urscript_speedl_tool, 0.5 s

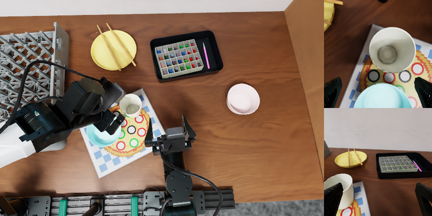R 23 531 109, -14 12 98, 99 -1 14, 91. L -145 576 160, 34 86 39, 73 2 -68, 91. Camera 699, 2 96 27, 100 -2 0

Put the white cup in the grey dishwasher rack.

speedl(in_tool([0.000, 0.000, 0.000, 0.00, 0.00, 0.00]), a=5) # right
rq_move(0) # right
speedl(in_tool([0.013, 0.010, 0.010, -0.04, -0.05, 0.03]), a=5) # left
rq_move(0) # left
